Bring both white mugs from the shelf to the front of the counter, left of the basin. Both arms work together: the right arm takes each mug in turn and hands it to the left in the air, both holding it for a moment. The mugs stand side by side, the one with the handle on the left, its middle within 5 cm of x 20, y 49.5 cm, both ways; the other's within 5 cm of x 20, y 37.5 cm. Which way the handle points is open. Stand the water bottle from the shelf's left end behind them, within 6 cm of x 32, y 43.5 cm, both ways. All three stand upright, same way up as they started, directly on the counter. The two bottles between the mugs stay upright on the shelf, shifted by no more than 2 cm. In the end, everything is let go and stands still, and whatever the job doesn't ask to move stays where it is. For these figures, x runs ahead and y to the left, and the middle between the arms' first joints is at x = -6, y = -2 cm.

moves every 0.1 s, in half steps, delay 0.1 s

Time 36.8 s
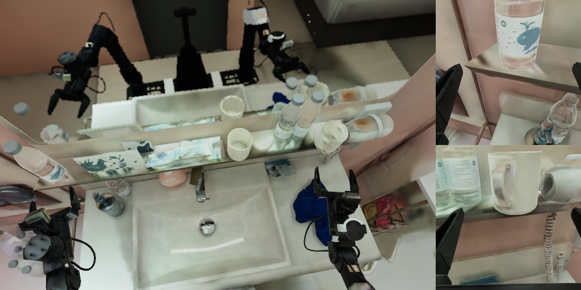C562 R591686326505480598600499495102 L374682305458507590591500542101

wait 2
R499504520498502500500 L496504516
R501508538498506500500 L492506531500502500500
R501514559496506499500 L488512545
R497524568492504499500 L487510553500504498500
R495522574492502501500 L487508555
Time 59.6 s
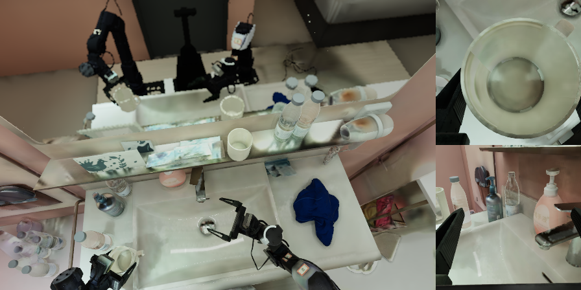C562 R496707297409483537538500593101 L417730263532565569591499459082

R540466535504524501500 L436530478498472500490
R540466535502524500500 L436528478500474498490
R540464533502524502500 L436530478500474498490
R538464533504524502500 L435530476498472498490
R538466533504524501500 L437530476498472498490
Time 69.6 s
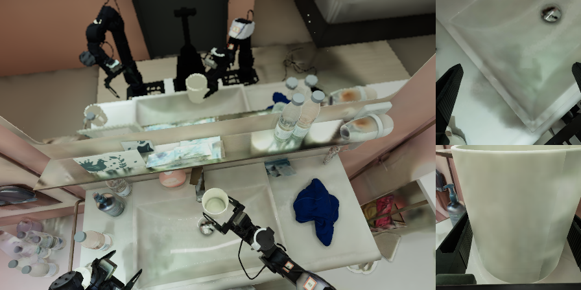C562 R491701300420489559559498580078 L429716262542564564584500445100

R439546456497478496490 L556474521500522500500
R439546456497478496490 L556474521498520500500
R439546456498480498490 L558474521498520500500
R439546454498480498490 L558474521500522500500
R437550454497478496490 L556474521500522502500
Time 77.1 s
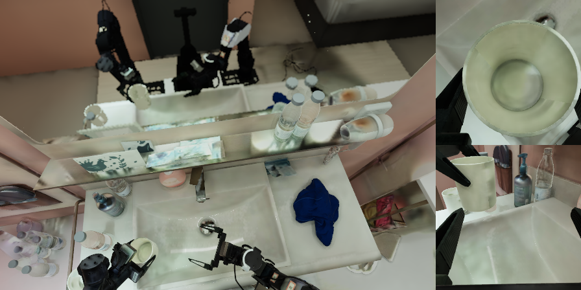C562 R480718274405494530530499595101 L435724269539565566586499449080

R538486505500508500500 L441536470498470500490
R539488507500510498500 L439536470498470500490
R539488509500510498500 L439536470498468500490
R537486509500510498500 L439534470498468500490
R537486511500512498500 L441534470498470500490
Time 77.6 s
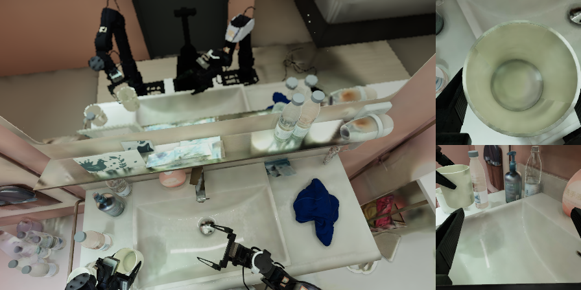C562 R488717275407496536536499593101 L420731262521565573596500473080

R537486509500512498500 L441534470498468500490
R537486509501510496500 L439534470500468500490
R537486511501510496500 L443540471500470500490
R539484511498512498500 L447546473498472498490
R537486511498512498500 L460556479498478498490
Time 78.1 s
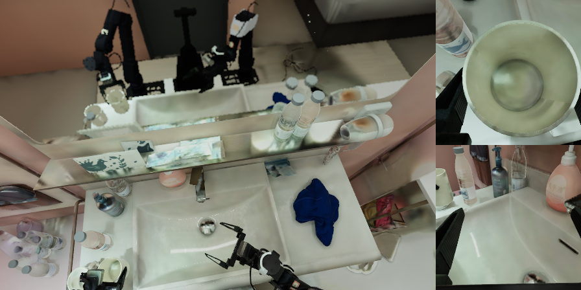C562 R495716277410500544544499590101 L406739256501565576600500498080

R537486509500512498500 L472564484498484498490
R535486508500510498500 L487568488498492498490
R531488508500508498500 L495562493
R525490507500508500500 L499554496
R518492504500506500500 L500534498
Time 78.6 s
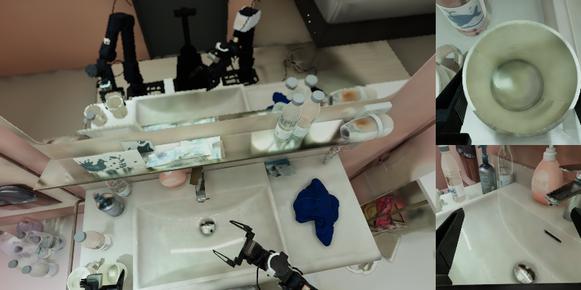C562 R502714279414502550550499586101 L402752254496564577600500506080

R514496504 L500526498
R513496506500504500500 L500524500
R513496506500506500500 L500528498
R514496504 L500526498
R512496503500504498500 L500522498
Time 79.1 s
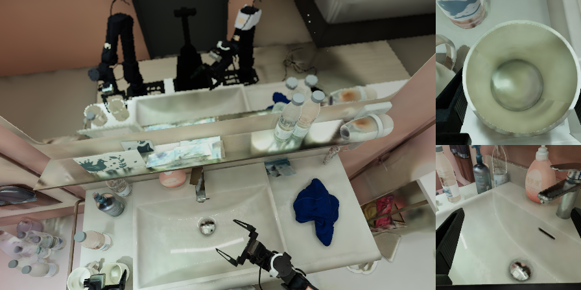C562 R504714279415503552552499585101 L402757254496564576600500506080

R512496503 L500522498
R512494503 L502522498
R512492503500504500500 L502520498
R508494503 L500514500
R504494502 L500512498
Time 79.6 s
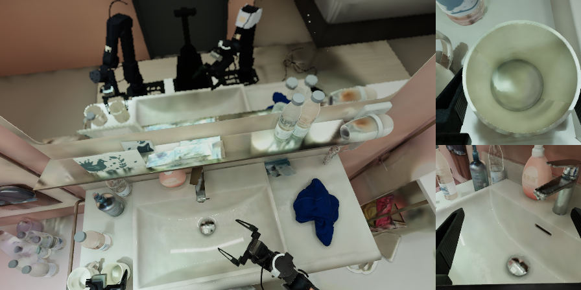C562 R506714280416505554554499584101 L402759254495563577600501506080

R502494502 L502510496
R502496500 L502512496
L502512496
L502510496
L502508496
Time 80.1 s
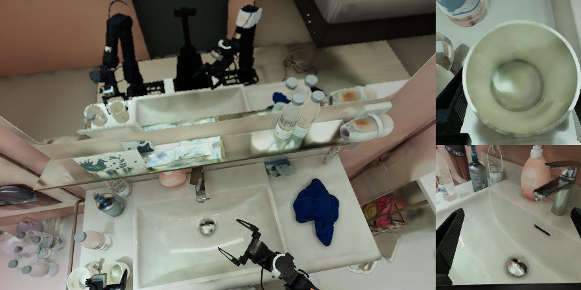C562 R506713280416505554554499584101 L402759254495563577600501506080

L502508496
L502508498
L502506498
L502506496
L501506496
L501506496
L502504496
L502504496
L502504496
L502504498
L502504498
L502504498
L502504498
L502504498
L502504498
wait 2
L500502498498500500518
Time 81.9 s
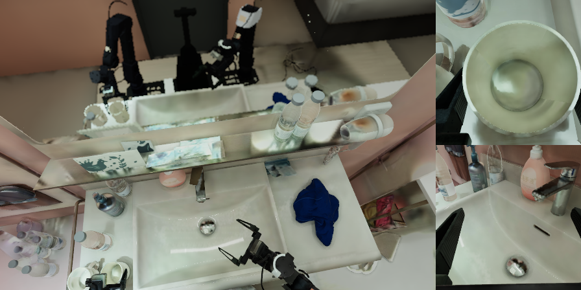C562 R506713280416504554554499584101 L401759254495563578600501506080

L500502498498500500518
L500500500500498500514
L488478513509500507500
L491480511507500507500
L495486507505500505500
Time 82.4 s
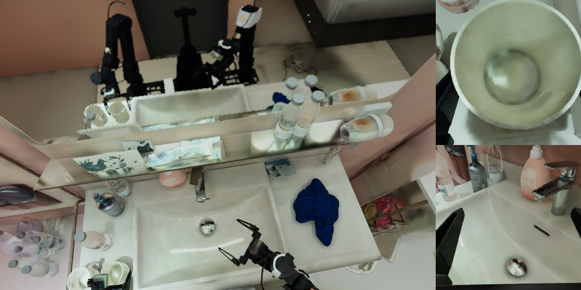C562 R506713280416504554554499584101 L402762253497566575600498506096

L497490506
L499472496
L502452486
L500426482
L501412478
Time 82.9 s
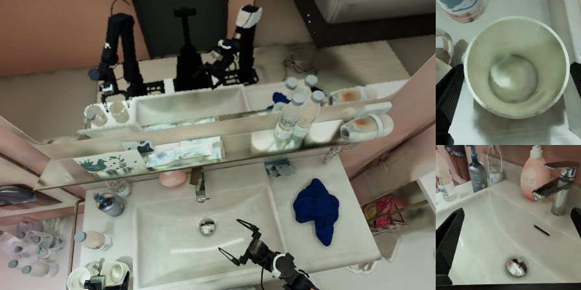C562 R506713280416504554554499584101 L403754251497565576600499506096

L501402476
L501400476
L498436486
L497474496
hold
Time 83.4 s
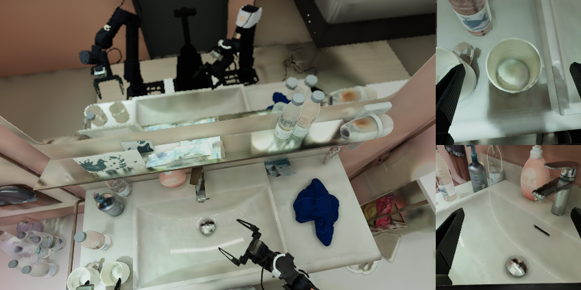C562 R506713280416504554554499584101 L403736247495564577600501506096

hold
hold
hold
hold
hold
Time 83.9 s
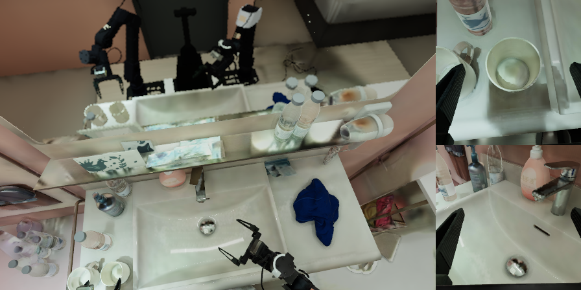C562 R506713280416504554554499584101 L403736247495564577600500506096

hold
hold
hold
hold
hold
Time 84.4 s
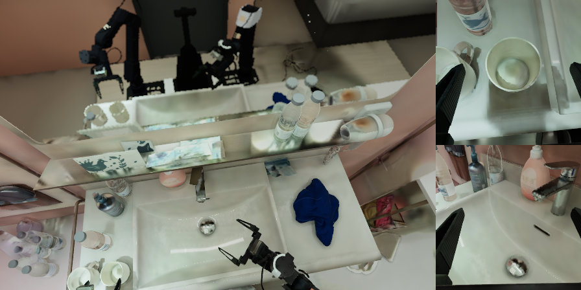C562 R506713280416504554554499584101 L403736247495564577600500506096

hold
hold
hold
hold
hold
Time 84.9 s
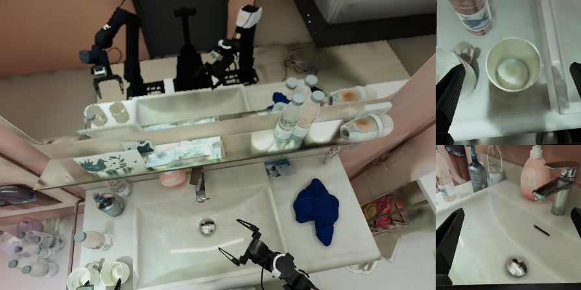C562 R506713280416504554554499584101 L403736247495564577600500506096

done
